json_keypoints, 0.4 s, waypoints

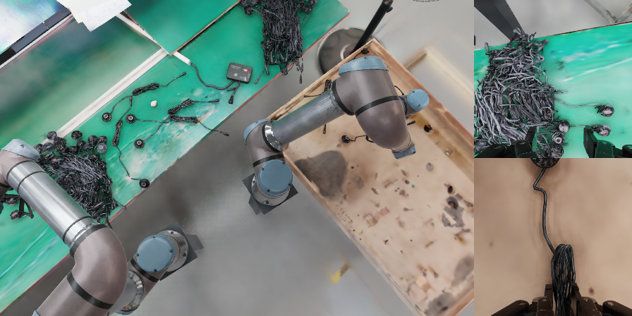R -32 -823 48, 0 0 -100, 94 -35 0, 23. L 408 519 396, -1 0 -100, 0 100 0, 56. Camera -97 -16 1508, 19 -12 -97, -53 -85 0
{"right": {"points": [-31.8, -823.4, 167.5, -52.3, -815.9, 47.5, -11.8, -830.9, 47.5]}, "left": {"points": [408.7, 518.9, 516.5, 407.8, 557.0, 396.5, 408.0, 480.7, 396.5]}}

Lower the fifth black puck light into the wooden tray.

{"right": {"points": [-31.1, -822.9, 168.2, -63.2, -811.2, 48.3, 0.4, -834.7, 48.1]}, "left": {"points": [408.7, 518.8, 516.7, 408.0, 556.8, 396.8, 408.2, 481.0, 396.7]}}
